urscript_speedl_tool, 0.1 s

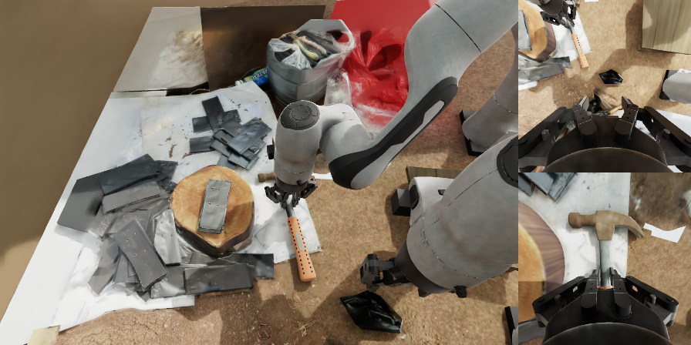R 79 772 416, 1 100 -1, 98 -1 19, 20. L 212 518 134, 0 100 0, 99 0 -10, 68. Camera 806, 0 83 55, 100 0 0

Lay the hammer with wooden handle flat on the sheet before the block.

speedl(in_tool([-0.002, 0.002, 0.033, 0.00, 0.00, 0.00]), a=5) # right
rq_move(242) # right
speedl(in_tool([0.000, 0.000, 0.000, 0.00, 0.00, 0.00]), a=5) # left
rq_move(52) # left
